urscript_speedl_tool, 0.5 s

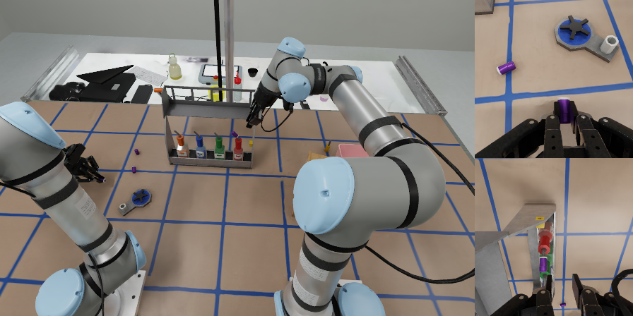R 55 651 697, -35 94 1, -4 -1 -100, 29. L -565 884 592, 57 82 -7, -13 0 -99, 16. Camera 949, 1 78 63, 100 -1 0

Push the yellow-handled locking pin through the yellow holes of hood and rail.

speedl(in_tool([0.205, -0.120, 0.066, -0.14, 0.51, 0.44]), a=5) # right
rq_move(174) # right
speedl(in_tool([0.000, 0.000, 0.000, 0.00, 0.00, 0.00]), a=5) # left
rq_move(255) # left
